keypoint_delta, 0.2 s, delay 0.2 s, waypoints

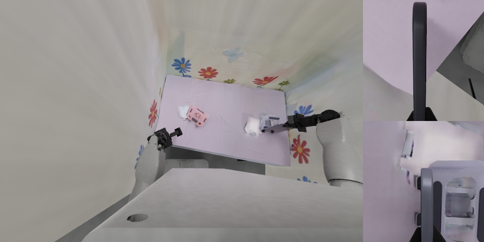R 660 774 218, -34 94 7, 11 -3 99, 6. L -85 757 137, 7 97 24, 41 19 -89, 6. Base. Head 0 72. Camera 970, 1 95 30, 100 -1 0

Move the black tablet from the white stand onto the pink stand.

R500498499501500506500501493 L499501500499499505503501496 B500500500
